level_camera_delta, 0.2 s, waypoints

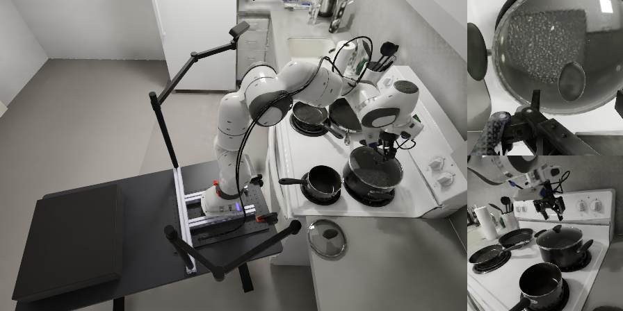R 620 798 621, 26 97 -1, 7 -1 100, 78. Camera 1004, 0 80 60, 100 0 0

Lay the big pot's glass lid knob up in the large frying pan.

R508526501500495500492
